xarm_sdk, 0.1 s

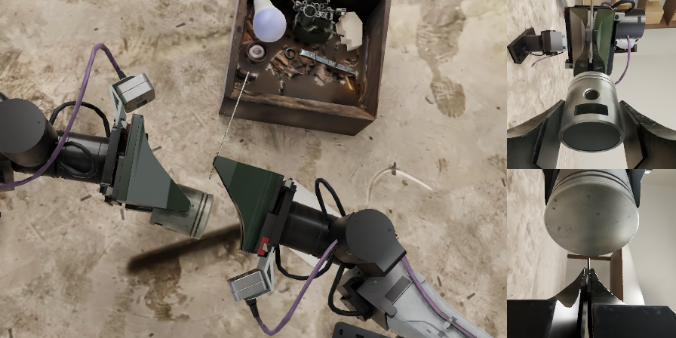R 158 -14 286, 2 100 0, -7 0 100, 1. L 102 21 284, 18 -98 0, -5 -1 100, 57. Camera 11 3 866, 27 -9 -96, 30 -94 17
right.set_servo_cartesian([158.3, -13.9, 286.0, 89.9, 4.3, 179.0])
right.set_gripper_position(13)
left.set_servo_cartesian([102.0, 21.4, 284.3, 89.9, -2.9, 10.4])
left.set_gripper_position(556)

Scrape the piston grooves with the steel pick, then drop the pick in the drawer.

right.set_servo_cartesian([159.9, -14.1, 284.9, 90.2, 5.0, 178.4])
right.set_gripper_position(0)
left.set_servo_cartesian([103.4, 21.4, 287.3, 89.6, -1.2, 10.8])
left.set_gripper_position(151)
